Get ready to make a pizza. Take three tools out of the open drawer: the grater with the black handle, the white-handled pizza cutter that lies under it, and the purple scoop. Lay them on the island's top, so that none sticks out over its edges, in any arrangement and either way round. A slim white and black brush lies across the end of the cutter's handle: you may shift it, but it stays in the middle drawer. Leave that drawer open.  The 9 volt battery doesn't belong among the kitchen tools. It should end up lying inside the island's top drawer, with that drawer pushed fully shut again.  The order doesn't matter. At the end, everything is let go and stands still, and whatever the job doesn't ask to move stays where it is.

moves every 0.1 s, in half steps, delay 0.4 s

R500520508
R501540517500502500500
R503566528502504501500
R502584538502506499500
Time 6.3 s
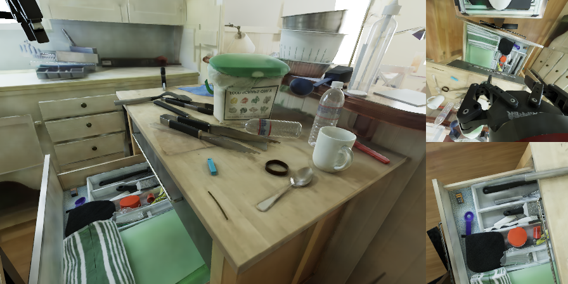C528 R402514389511599511426501567088e317457292

R501590542504508499500
R500592544504508501500
R500592544504508501500
R502592544504508501500
R502592546504510499500
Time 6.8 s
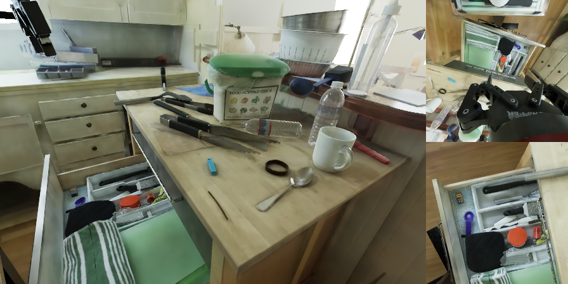C528 R403523392511599510426501568088e318456293

R502594546504510499500
R500594546504510501500
R500594546504508501500
R500594546504508501500
R500594546504508501500
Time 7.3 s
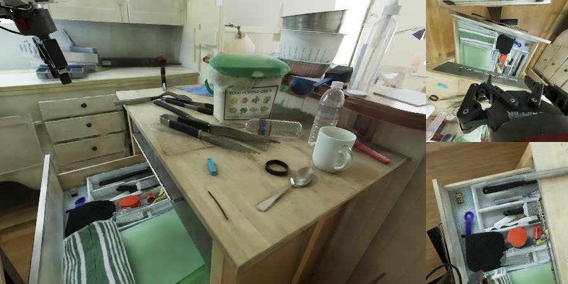C528 R403540399511599511429500570088e323451300

R499596548504508501500
R501596548504510501500
R502596546503510503500
R504596545503510503500
R509598544503510503500
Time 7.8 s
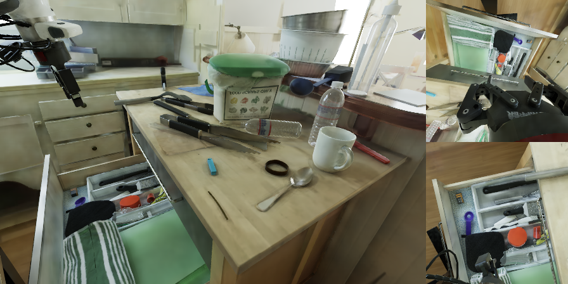C528 R404557406512599512431500573087e332444311

R511594543504508501500
R512592545502508501500
R512590547502508501500
R512584547502508501500
R510578546503508503500
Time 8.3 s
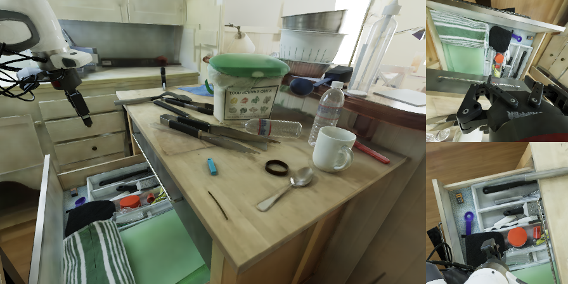C528 R403576413512598513435497576087e346440329

R509572544505508504500
R507566543505506504500
R507566541505506504500
R510568540505508504500
R509578544503508503500
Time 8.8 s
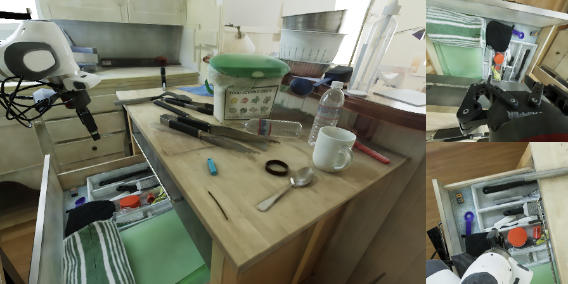C528 R404591418513598512437499578087e362442344

R507588550503508503500
R506594554504508501460
R508600554504508501460
R511596551504508501460
R513596551502506501465
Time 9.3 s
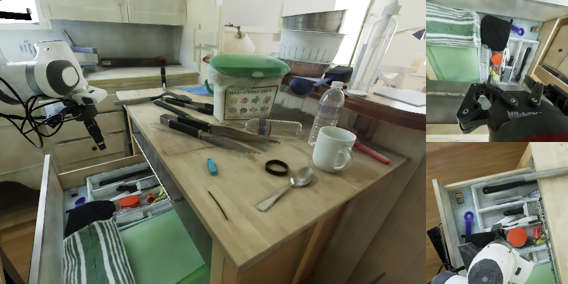C528 R404601423513598514440497580087e376448354

R515598552502506499476
R515598552504506499486
R513600551504506499500e485600608
R513602551504506499500e482604601
R515600552504504499500
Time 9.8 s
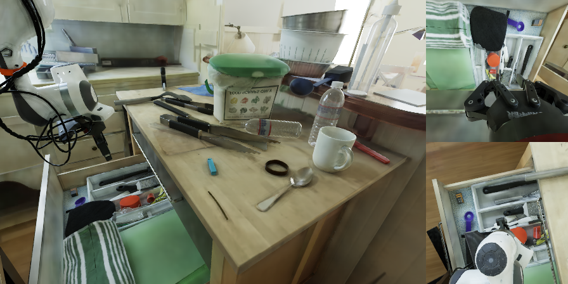C528 R404619430512598514444495583042e381461374

R517600552504504499500
R515600552504504499500
R514600554504506499500
R515596552504506501500e501600548
R513588549504506501500
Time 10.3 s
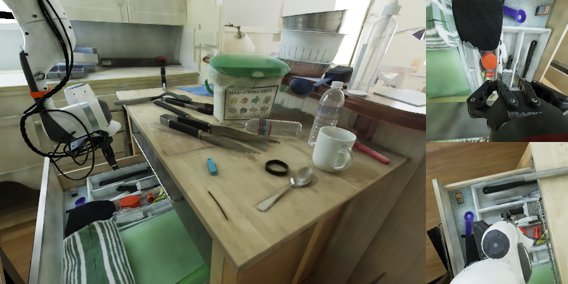C528 R405634437513598515447495585038e379476390

R510576544506504502500e508580529
R510562538
R509550534504502501500
R507540529
R505532526
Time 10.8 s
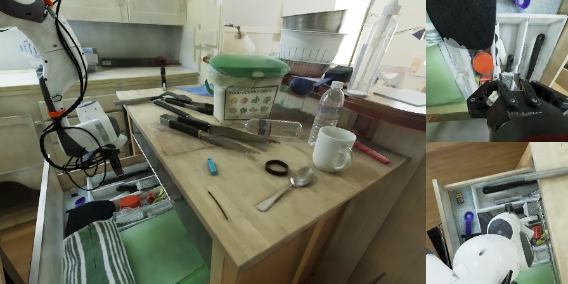C528 R407652444514598514450495587038e377493400

R507526521
R508522517
R508520515
R508520515502502501500
R508518515
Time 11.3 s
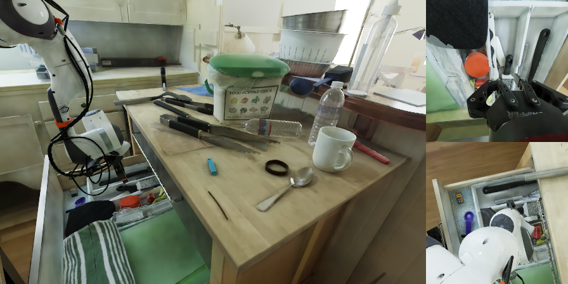C528 R407659448514598515451493587038e378501402

R507514512
R506510510
R506506508
R505502505
R505502505
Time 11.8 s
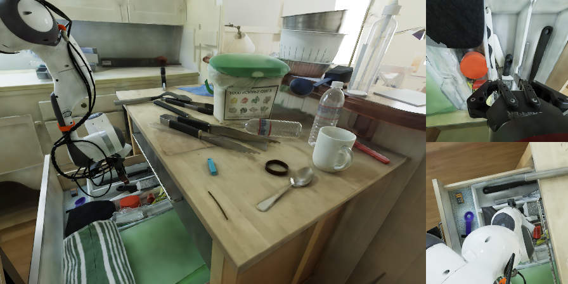C528 R407663450514598516451493587038e379504403

R505500504
R505500504
R504500501
hold
hold
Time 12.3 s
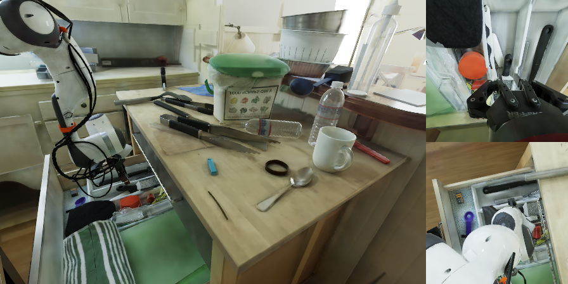C528 R408663450514598516452492587038e379505403

hold
hold
hold
hold
hold
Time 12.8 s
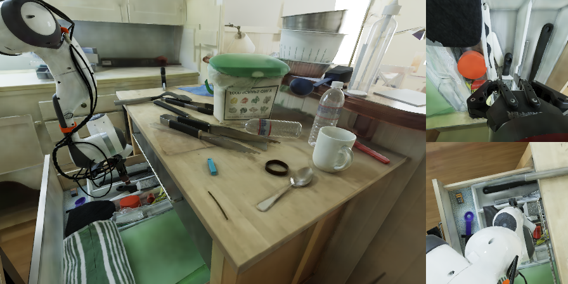C528 R408663451514598517452492587038e380505403

R501506502
R503514503
R506530508
R507544510
R507552510
R509552511
R507544510
R507538510
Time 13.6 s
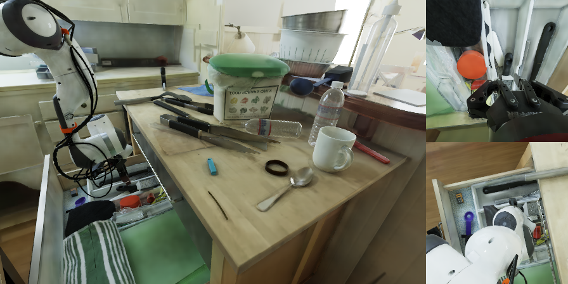C528 R409665451514598516452493587038e380507403

R507530510
R506528510
R506526508
R502520507
R503520505
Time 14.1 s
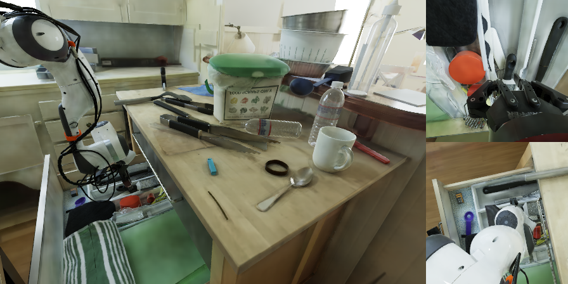C528 R410673452514598516452493587038e382514403

R503520505
R503516503
R501512502
R501508502
R499506502
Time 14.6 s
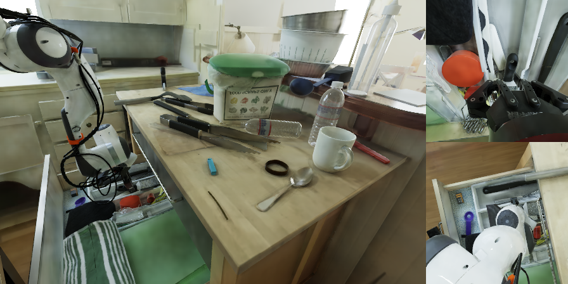C528 R410676453514598516452493587038e383517403

R500506500
R500506500
R500504500
hold
hold
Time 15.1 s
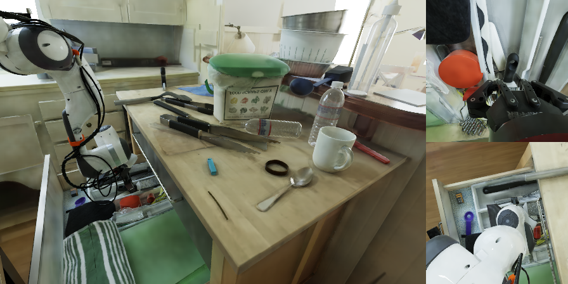C528 R411677453514598516452493587038e384519403

R500500500500500500462
R500500500500500500462
R498500499500500500466
R501500498500500500473
R501500498500500500473
R501500498500500500473
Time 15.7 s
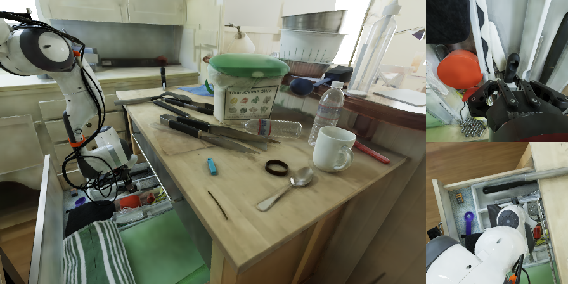C528 R411677454514598516452492587027e384519403

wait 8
R497486497
R495474496
R486448492
R474422489
R443402482
R413390476
R396396471
R393406468
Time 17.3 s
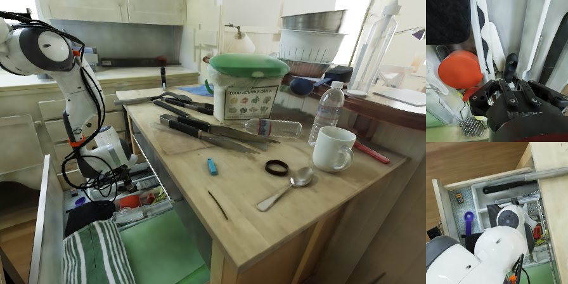C528 R410676453514598516452492587027e381517403

R397416467500506500490
R426432473500506500490
R433434473502506501490
R432434475502508501490
R422430474504508501490
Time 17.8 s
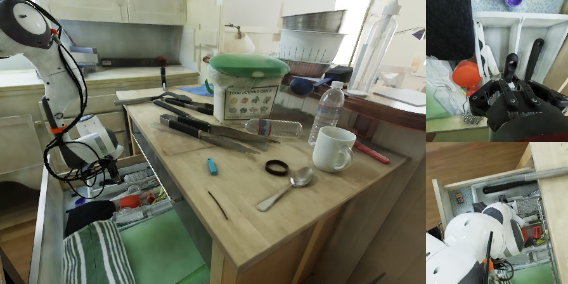C528 R394663450514598516449493586027e366506406

R433438479504506501490
R414426480502506501490e431422471
R398412480501506502490e431406458
R384394484
R375378488
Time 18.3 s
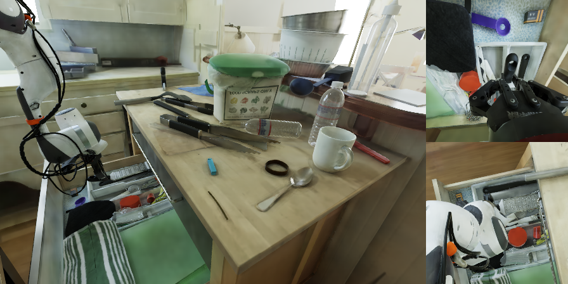C528 R382657446515598516450493586027e351498405

R394382491
R413392492
R447420489
R475446487e498442462
R493466488e499464475
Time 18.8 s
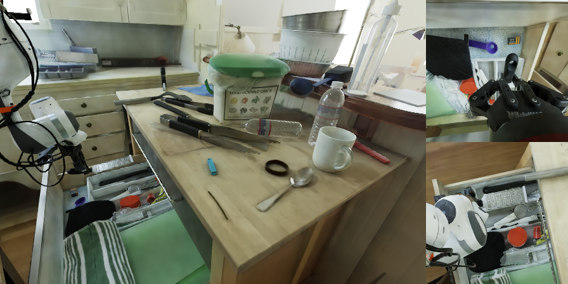C528 R364646446513598517450492586027e341488401

R497478487
R493482488
R490480491
R493478496
R496482499
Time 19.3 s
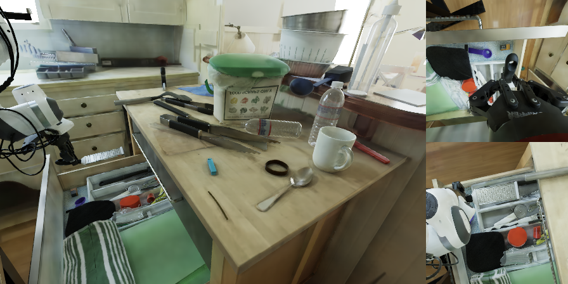C528 R357637446514598517452492587027e339476394

R498488501
hold
hold
R500506500
R502506501
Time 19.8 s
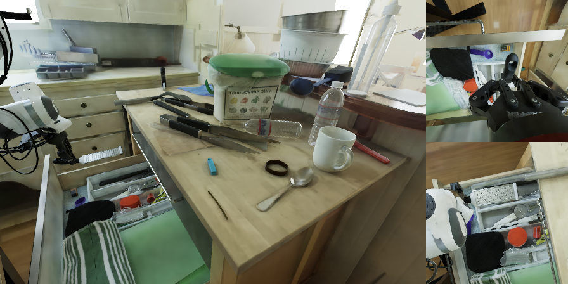C528 R356634445514598516452492587027e339474393

R501506502
R501506502
R501506502
R501506502
R501506502
R501506502
R501504504
R501504504
R500502506
R498502506
R498500506
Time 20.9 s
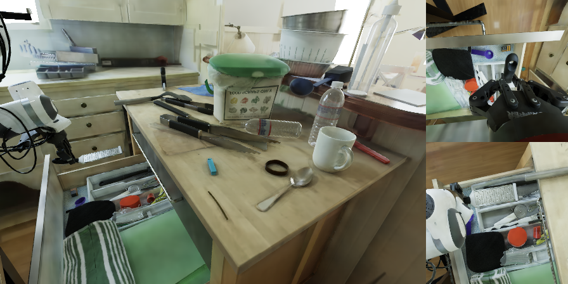C528 R356634444514598516452493588027e339474392

hold
hold
hold
hold
hold
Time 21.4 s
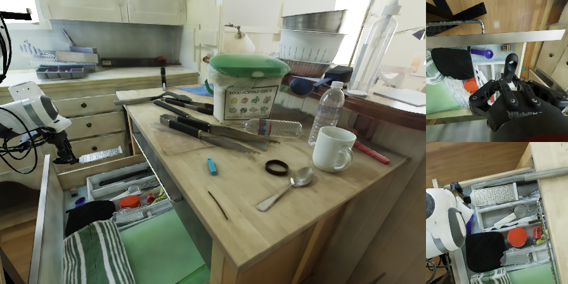C528 R356634445514598516452493587027e339474392

R494478507
R490456514
R479414530
R475374539
R473344544
R475326545
R479322540
R478326533
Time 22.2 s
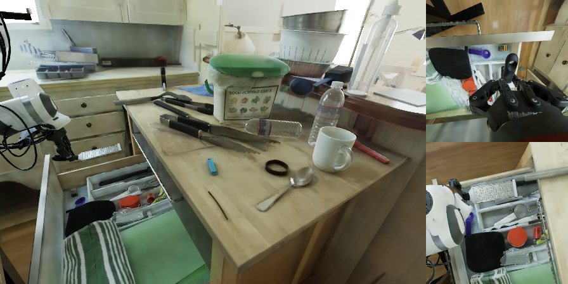C528 R353631448514598517452492587027e340471390

R477332531
R477338531
R488350534
R498360537
R523380544
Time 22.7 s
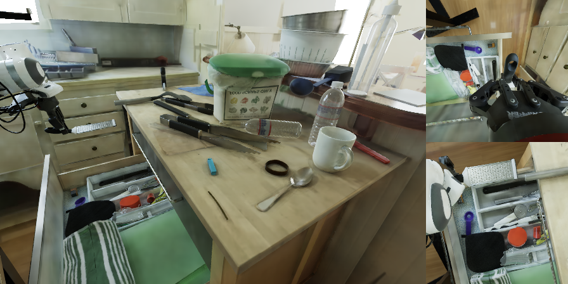C528 R347603459513598518453490588027e348455375

R540396549
R563424549494498498490
R575444550494498498490
R572462541494498500490
R576476542492498500490
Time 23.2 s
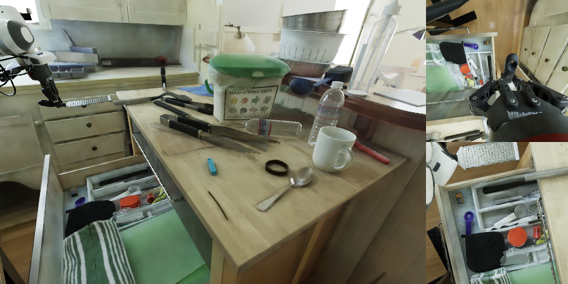C528 R344577469513598518452490587027e350448363

R579488545492496500490
R584494548492496500490
R568498540494498498490
R570500540494498498490
R572498541494498500490
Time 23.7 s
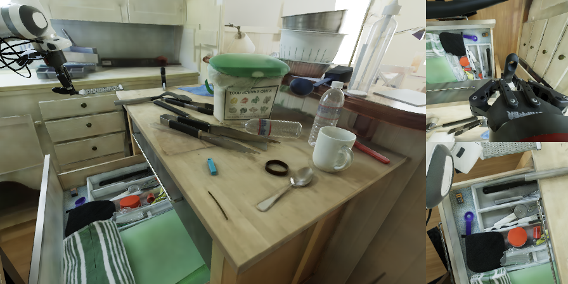C528 R356568477512598517452491587027e353448363

R582494548492498500490
R570494538494498500490
R574494541494498500490
R575496544494498500490
R584496548494498500490
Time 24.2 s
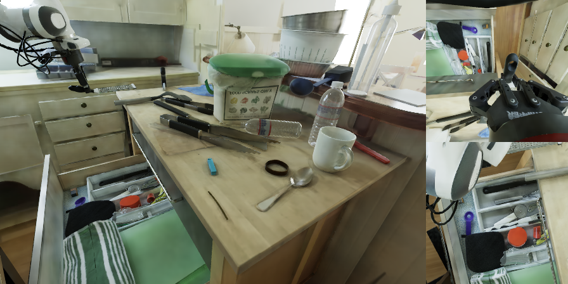C528 R370567485512598515450492586027e356451369

R570496540494500500490
R574498541494500500490
R575496544494498500490
R584494548494498500490
R570496540494498500490
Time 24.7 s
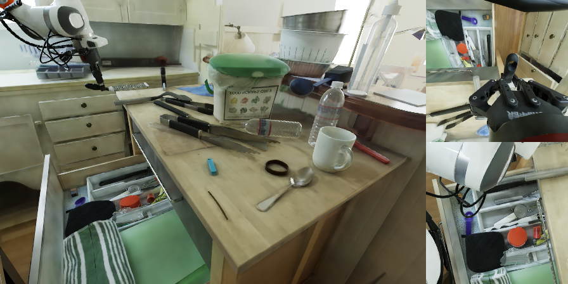C528 R382566492511598514449493586027e360455375

R574498541494498500490
R577502544494498500490
R578502547494498500490
R580512547494498500490
R573520545
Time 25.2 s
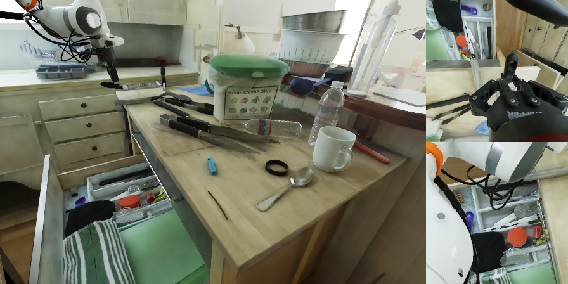C528 R396566499511599513449494586027e365462382

R558522537
R544526529
R533528522
R527524516
R523520513
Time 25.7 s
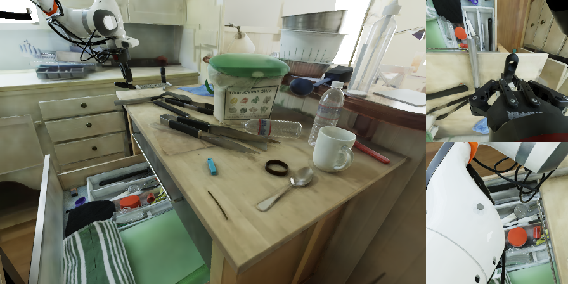C528 R407567506510599512448495585027e369469388

R519512507
R517510505
R516510502
R516512502
R515510500
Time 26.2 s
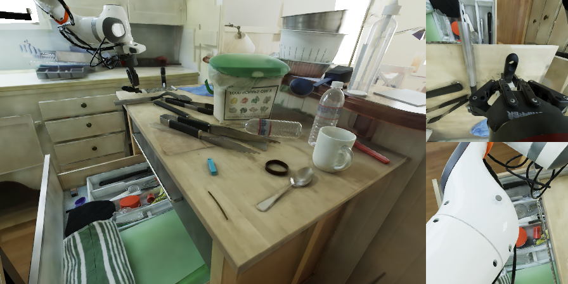C528 R412573510510599512448495585027e371475392

R513510499
R511508499
R511504499
R510500501
R510498501
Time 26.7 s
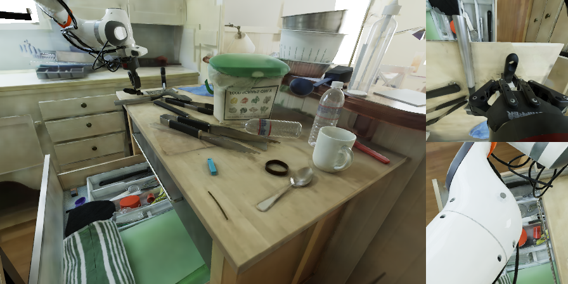C528 R413576510510599511448496585027e372477393

R511498499
R509500498498500499515
R507500498498500499515
R503498497498500499515
R501500498498500499507
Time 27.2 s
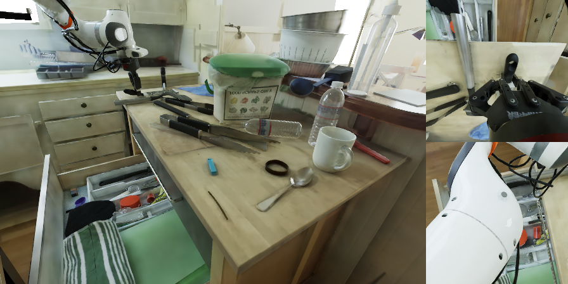C528 R413576511510599511448496585026e372478394

hold
R499504498
R499504498
hold
hold
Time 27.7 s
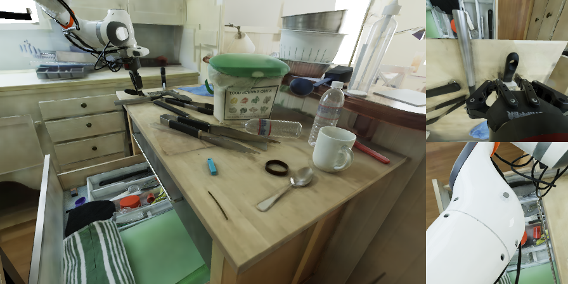C528 R414576511510599510448496585042e373478394

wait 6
R499482498
R497466495
R488436484
R481410472
R466410449
R454422427498498499500
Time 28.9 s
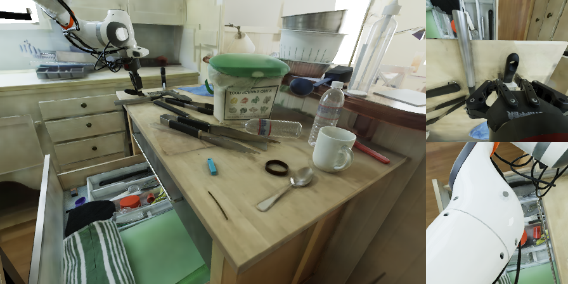C528 R414576511510599510448497585042e372477393

R446442412
R441456400499496498500
R442462397
R442464395502496494500
R456472413504498495500
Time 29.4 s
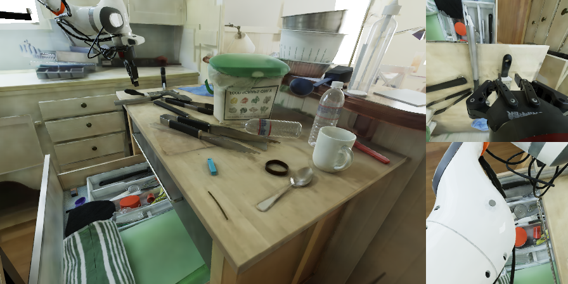C528 R410563508510599511447496584042e370471389

R456478413504498493500
R454484410506498493500
R456488413506500493500
R457504409506500493493
R460518406506498493493
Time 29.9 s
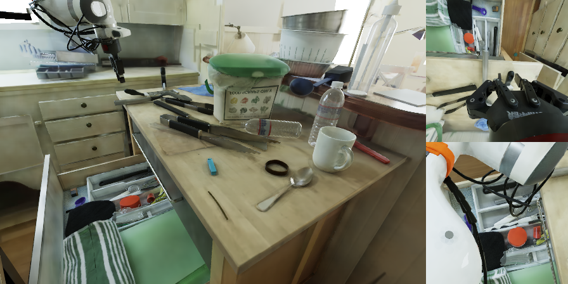C528 R400557493510599509443498582042e365457376

R470520423506498493500
R478540431507498496500
R486554440507500496500
R492564448507500496500
R496574453506500493500
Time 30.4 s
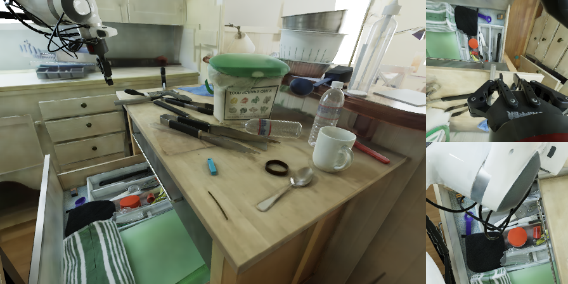C528 R392559479511599509441499581034e362450366

R497578458506500493500
R498582462507500496500
R499566475507500496500
R500570477507500496500
R500574479505500495500
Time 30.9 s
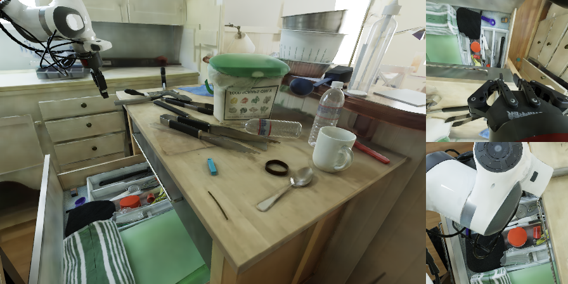C528 R391570471512599510440499580034e361448363

R500584477505498495500
R499568483505500497500
R497572482507500498500
R497574481507500498500
R498584477507498498500
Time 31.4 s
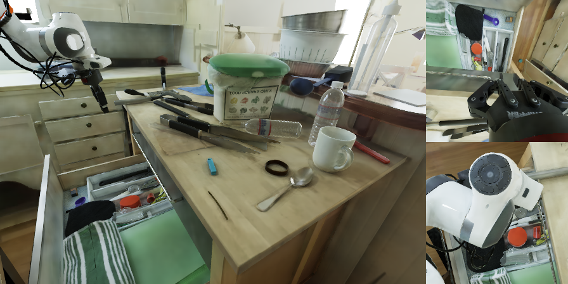C528 R392585464513599511439499579034e362450367

R497570482505498497500
R497574482505498497500
R495576482507500498500
R496584478507500498500
R495570482506500500500
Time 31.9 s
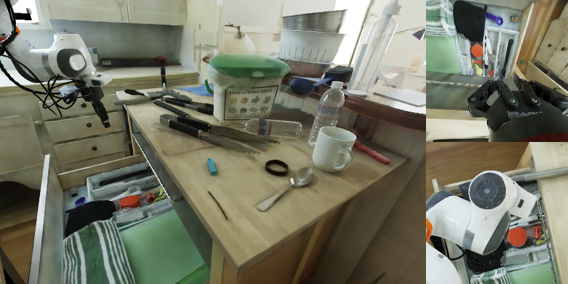C528 R393598459514598512438499578034e363454373

R495574482
R496576484506498500500
R497586482506498500500
R496570486506498500500
R497576487
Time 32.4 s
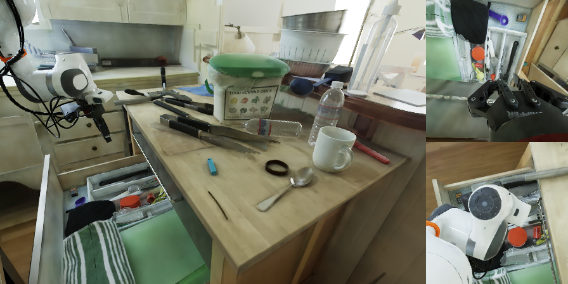C528 R394614454514598512437500578034e364461382

R500578492
R504588493506500500500
R502572499
R504578501
R507582504
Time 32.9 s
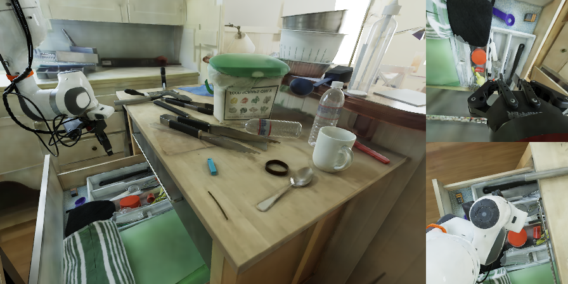C528 R395627449515598512436500577034e365470390

R512592503506500502500
R507576506506500502500
R509580507506500502500
R510578507508500502500
R510576507507502504500
